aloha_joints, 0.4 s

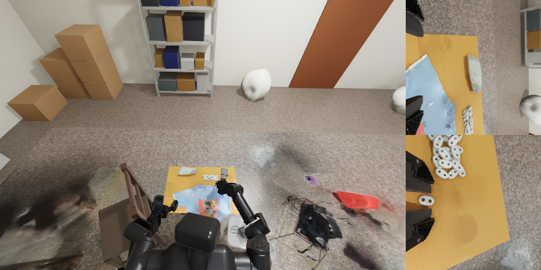R joints -35 -19 34 -77 -77 44 -57, 579 -166 16, 53 -10 -84, -18 -98 1, 24. L joints 22 15 17 -160 47 78 19, 369 221 199, 79 -13 -60, -14 -99 2, 82. Camera -40 -10 1309, 67 1 -75, 3 -100 1
[0.378, 0.270, 0.301, -2.792, 0.818, 1.370, 0.326, 1.00, -0.610, -0.338, 0.600, -1.346, -1.339, 0.768, -1.000, 0.29]

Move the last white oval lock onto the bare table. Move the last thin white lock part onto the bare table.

[0.365, 0.258, 0.275, -2.785, 0.813, 1.380, 0.355, 1.00, -0.611, -0.339, 0.593, -1.361, -1.352, 0.780, -1.020, 0.31]
